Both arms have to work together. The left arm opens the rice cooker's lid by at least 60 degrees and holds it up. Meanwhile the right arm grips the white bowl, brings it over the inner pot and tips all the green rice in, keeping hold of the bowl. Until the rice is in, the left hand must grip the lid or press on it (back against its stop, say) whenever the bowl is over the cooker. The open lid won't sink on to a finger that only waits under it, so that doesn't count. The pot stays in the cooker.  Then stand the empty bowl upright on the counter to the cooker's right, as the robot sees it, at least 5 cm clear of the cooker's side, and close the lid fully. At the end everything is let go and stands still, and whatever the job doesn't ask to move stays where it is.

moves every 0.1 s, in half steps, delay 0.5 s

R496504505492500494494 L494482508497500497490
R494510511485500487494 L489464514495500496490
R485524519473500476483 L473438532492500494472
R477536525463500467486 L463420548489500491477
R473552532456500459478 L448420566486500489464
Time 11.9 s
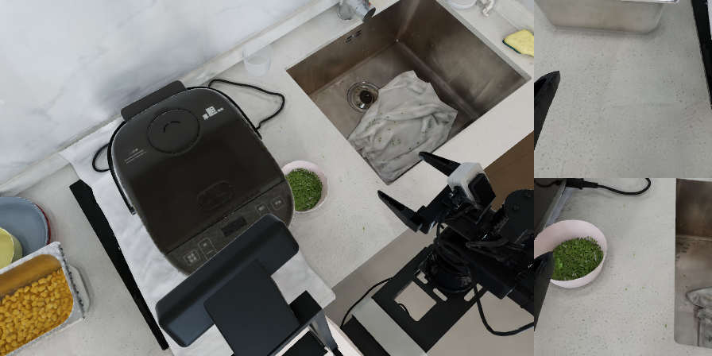C571 R554639302436531570574500567102 L429644199446537576582503557101

R472562534453500456484 L438424576485500490474
R469566521463484454483 L442442592486506489464
R467562512476468454490 L449454606488512490475
R472552503486458463490 L487470619490528490473
R473540496493452471494 L513480622492536491483
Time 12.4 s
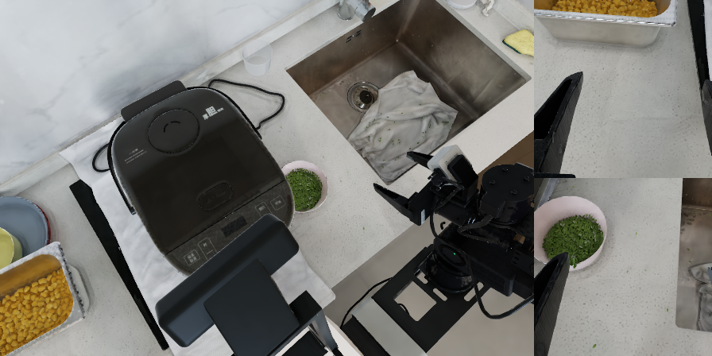C571 R551642305442551563574500567080 L424633206449545573583502556066

R480534496498456475493 L547486622494542492483
R478530492498454477495 L557490617495540493491
R476530491500452482500 L577492608497540495500
R476530491500450484500 L584492600497536497500
R479532488499450486500 L598492591498538499500
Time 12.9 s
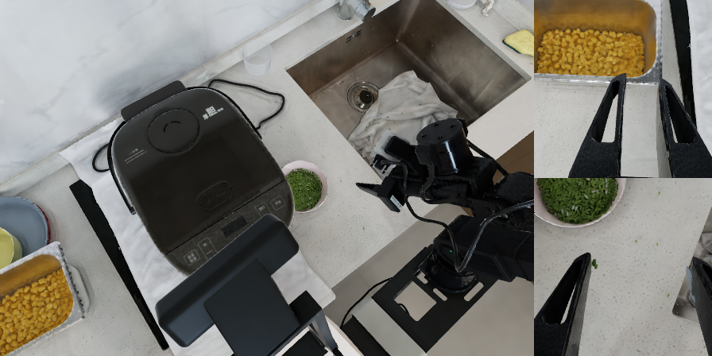C571 R544652308450576542556492582058 L413622227458556571586501550017

R479532491500450487500 L603492582500536500500
R480532489500450490500 L611492570499532502500
R479532488498450493500 L614492563499532502500
R479532488498450496500 L613490549500530500500
R482534488500450497500 L604492537502526501500
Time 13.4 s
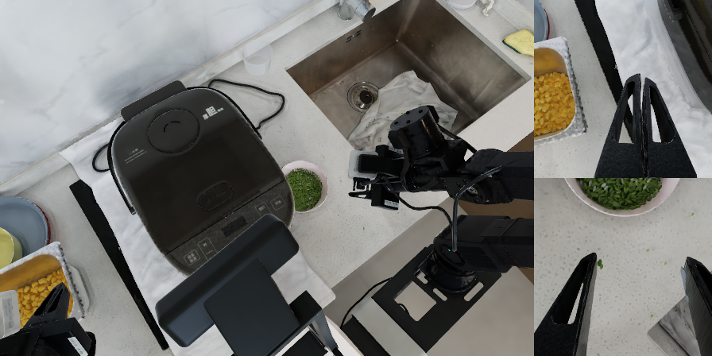C571 R538658305449583522514482597051 L428619254486561578598498520000

R486534489500454500500 L579492524502520501500
R485530490500456500500 L556494517502514501500
R489524494500470500500 L526492509
R494520495497480500500 L509494502
R498514496497490500500 L500496500
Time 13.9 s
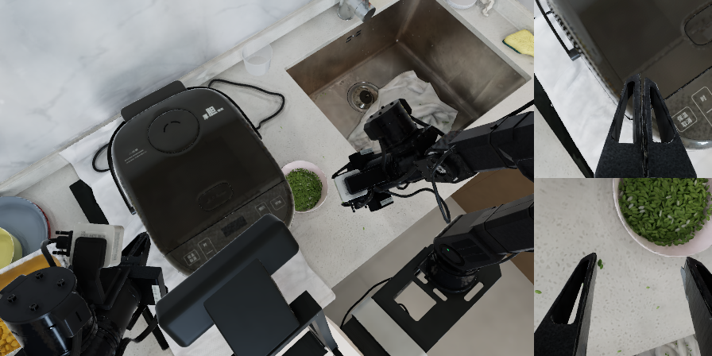C571 R532665301447585498461478590051 L457618272508562578600499491000

R501508498 L497496500
R502504501 L497496500
L498496499
hold
hold
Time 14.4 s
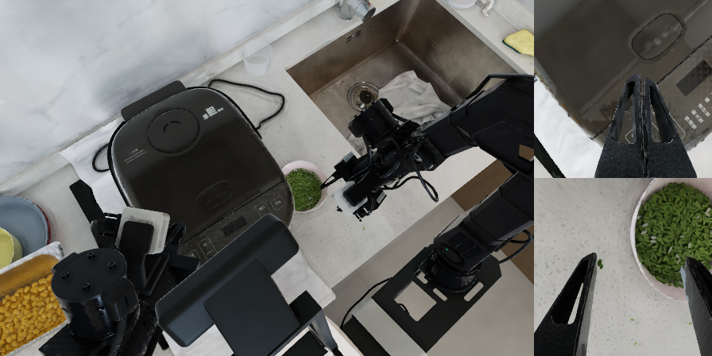C571 R529669299447584484437474574051 L466618275514562577598499483000

hold
hold
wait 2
R494512501 L507510514
R488526498 L514520524497500500500
R484538494 L524538546494500501500
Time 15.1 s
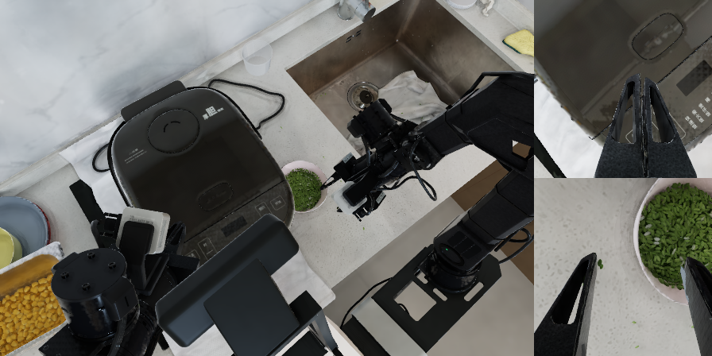C571 R529670299448584483437475574051 L466617275514562577598500483000

R486544489 L531552559492500501500
R486546489 L535556565492500501500
R486548489 L532554565492500501500
R489542488495498496500 L522546546
R492536488495498496500 L511542527
R495522491498498496460 L501540511
R499512492498498496460 L497538503
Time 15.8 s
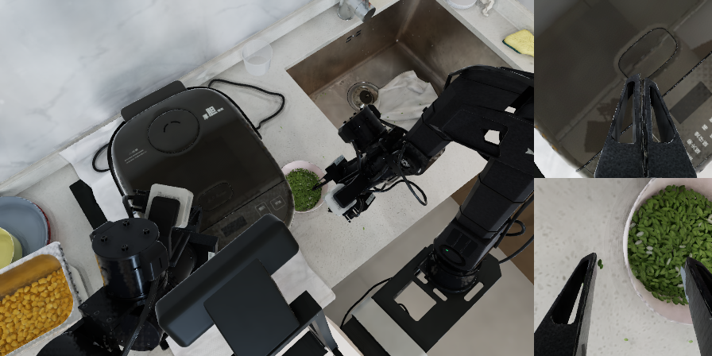C571 R525675301446583485438473574051 L471623281514564576598500482000

R499502494498500499464 L498548490490500502500
R500500497500500500483 L500562482482502506500
L500570474477504509500
L499592463469506513500
L499614450460508514500
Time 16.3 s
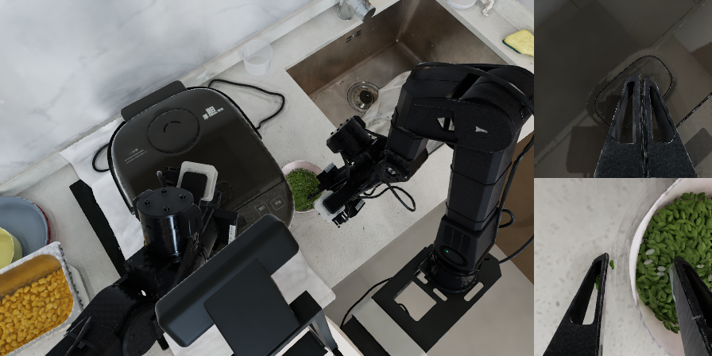C571 R522683300447584484437474574037 L476633291514566574598500482000

L498636439453510516500
L500500500500500500500
L500500500500500500500
L501514496
L499514494
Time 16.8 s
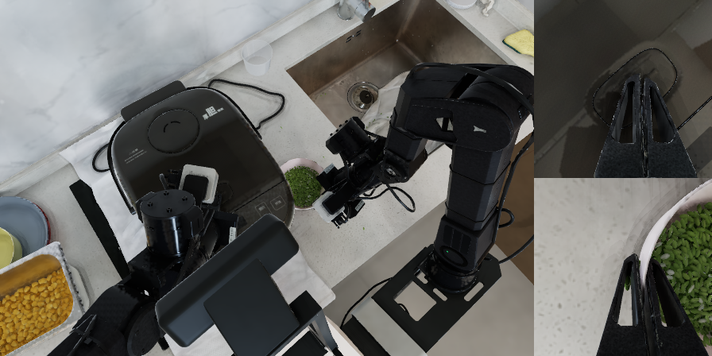C571 R522683299448584484437475574004 L476636291513567573598500482000

L501514496
L501510498497500500500
L500506503500500497500
L498490475503502497500
L496476445
L487460412507504498500
L483444401514506496500
L446444417521508494519
L418446443528510492519
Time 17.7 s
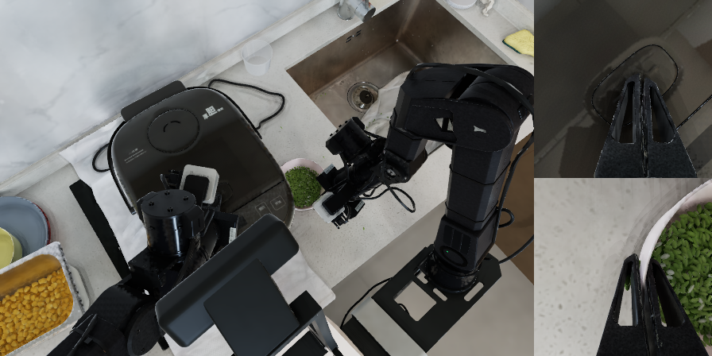C571 R522683299448584484437475573004 L475636290513567573598500482000

L389446465532506490531
L381450475533506491521
L378450491536506494533
L379452499539508496524
L394456522540510502521
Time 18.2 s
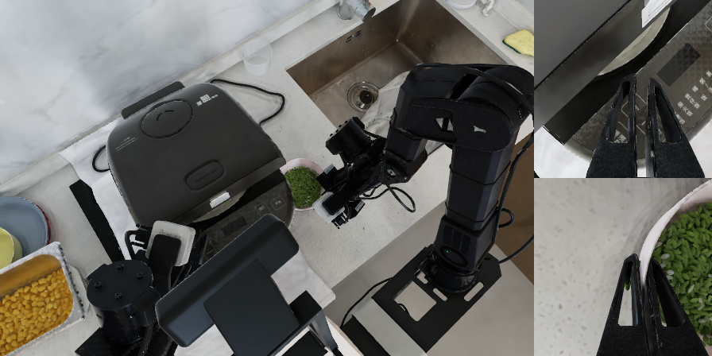C571 R522683299448584484437475573003 L472626273520560577597500475005

L411466538541514507511
L435476558539518509512
L445480566540520512508
L457480571540522515512
L459480572540522515509
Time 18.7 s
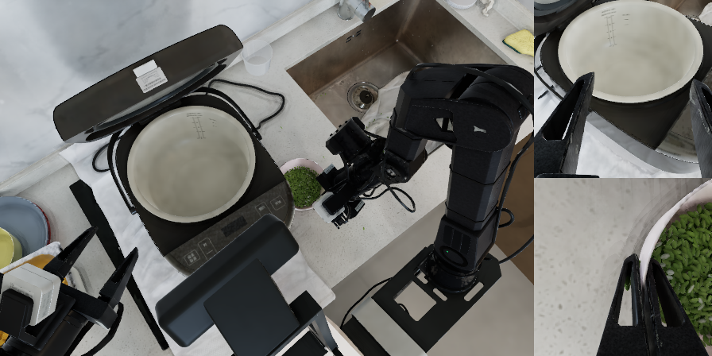C571 R522683299448584484437475573003 L447611269536529589593501462057

L462482565537520512510
L463484560535518511507
L473488545526514509506
L479494532518510507500
L489498514507506504500
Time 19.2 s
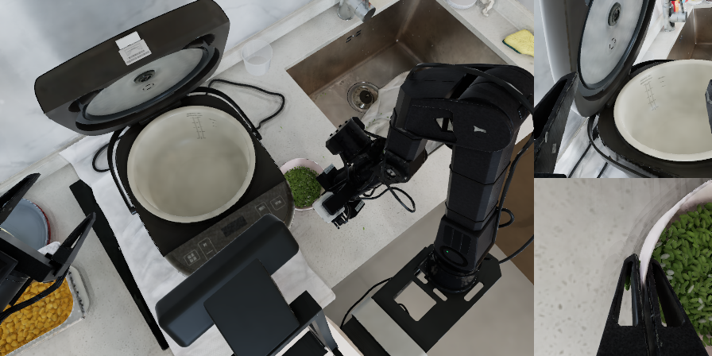C571 R522683299448584484437475573003 L433602282551500586583524451077

L492498504
L497498497
hold
hold
hold
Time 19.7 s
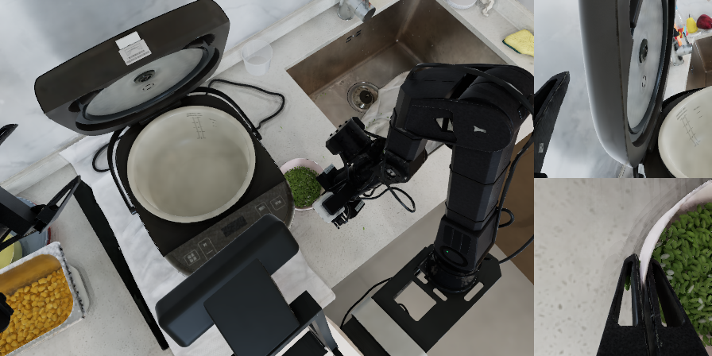C571 R522683299448584484437475573003 L426599295564483575573543447089

hold
hold
hold
hold
L503494515498500496500
L506488531495502491500
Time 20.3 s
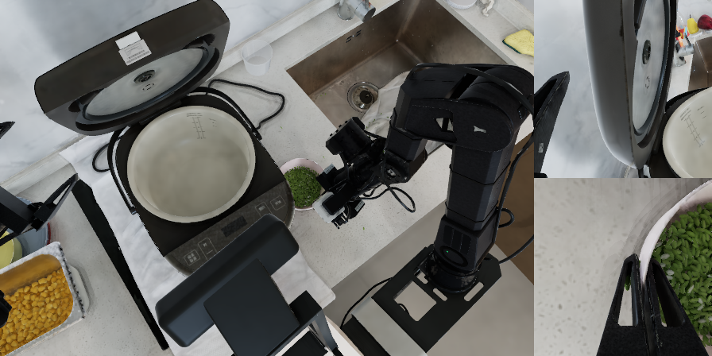C571 R522683299448584484437475573003 L426598295565483575572545447089

L515482548493502489500
L526486560492504488500
R509482505 L535488558495504493488
R520464511 L542490553500502497488
R523442522 L538492542501500498488
R520426535503506505498 L533496535500500500493
R518414541506518505498 L519500521500500500460
R518412541506528505498 L511500509500502500460
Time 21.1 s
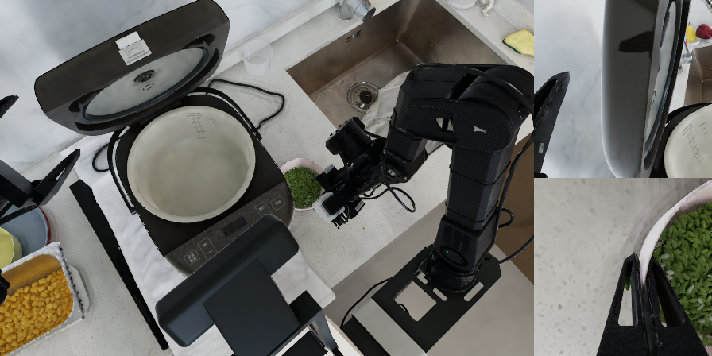C571 R523683299448584483437476573003 L428595304564483575575537445087

R508414538506536505498 L502502504500500500460
R504422537507542504498 L504504501498502499460
R502424533507542504498 L501502508497502495468
R503426531506542502498 L497500516494502492468
R503426531506542502498 L490496525490504487468
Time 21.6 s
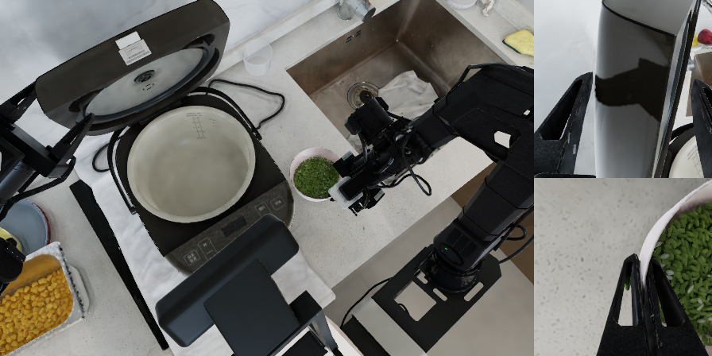C571 R530671302450585483441481578003 L434593311564482575575537445050

R503426531506542502498 L486494533488504483490
R503428528506540502498 L485494534487504481490
R502428525505538504498 L486496535485504480490
R500442518505528504498 L487498531487504481490
R499456514506518502498 L491498526490504484490
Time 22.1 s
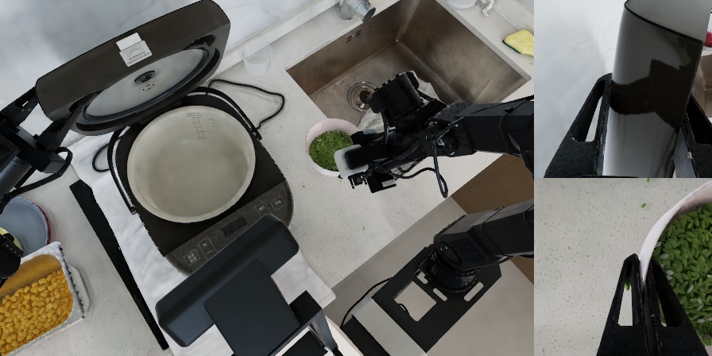C571 R532655308448585502475483595003 L433592313564481575576534444033

R499476507503508503498 L500500516495502491490
R497486503 L504504508497502495490
R499494502 L507502504
R497494503 L507504504
R497494503 L507504504
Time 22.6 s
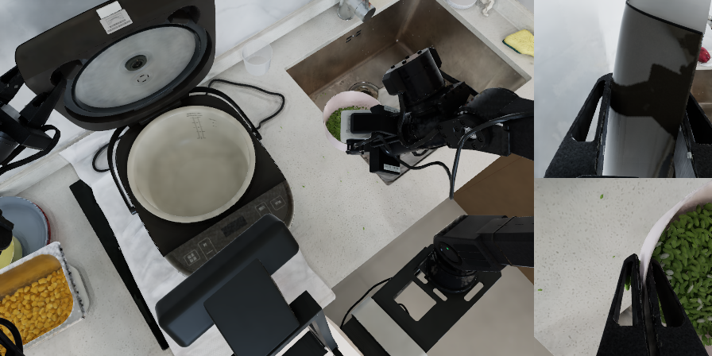C571 R534641314452586519508482598003 L428590321562479575578519441033

R500494503 L507504504
R499496502 L507504504
L509504502
L507502501
L507500501
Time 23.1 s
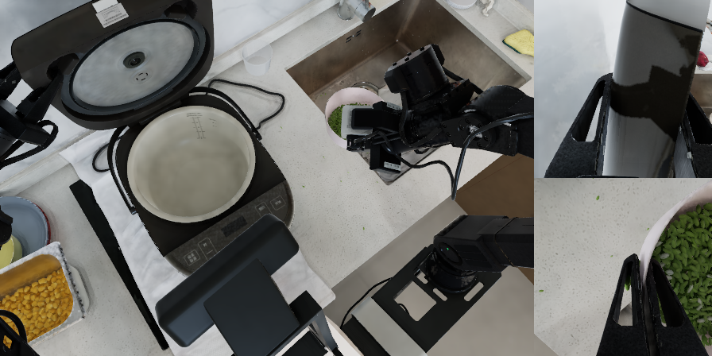C571 R534639315452585521510482598003 L427589322562478575578517440033

R487492503497508500498 L507502501
R473484504495516503498 L507502501
R445470504490526510498 L507502501
R428462506484534510498 L507502501
R411458504483534512498 L507502501
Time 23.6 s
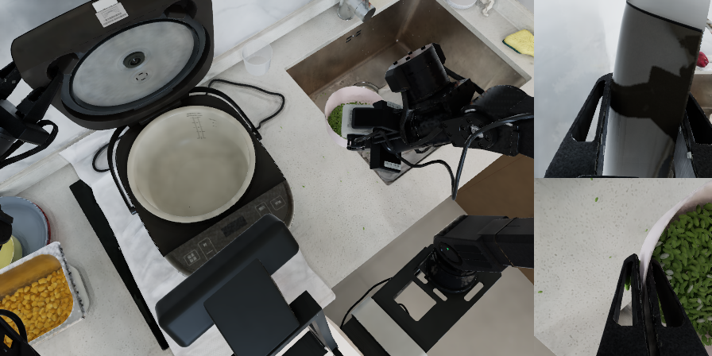C571 R533639315452585521510481598003 L427589322562478575578516440033

R407458503480538512498 L506502502
R405460502478538511498 L506502502
R405462505480540509498 L507500501
R401464504480540509498 L507502501
R398468499478538511498 L507502501
